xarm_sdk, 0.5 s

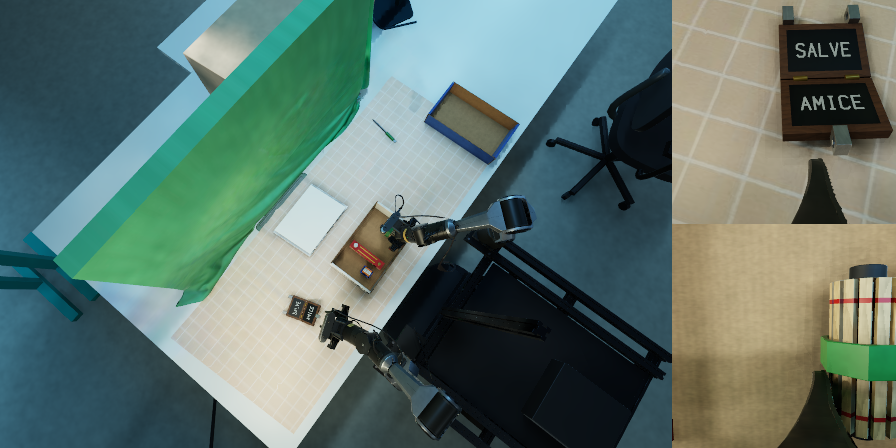R 276 -71 33, 28 0 -96, 2 -100 0, 47. L 280 333 78, 60 21 -77, 32 -95 -1, 44. Camera 319 238 1218, 13 -16 -98, -78 -63 0
right.set_servo_cartesian([275.7, -71.4, 33.3, 179.7, -16.4, 1.2])
right.set_gripper_position(397)
left.set_servo_cartesian([280.2, 332.9, 78.1, -179.5, -39.2, 18.4])
left.set_gripper_position(375)

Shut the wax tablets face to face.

right.set_servo_cartesian([276.2, -72.0, 64.6, 179.6, -16.3, 1.1])
right.set_gripper_position(400)
left.set_servo_cartesian([280.3, 333.0, 78.2, -179.5, -39.3, 18.4])
left.set_gripper_position(371)
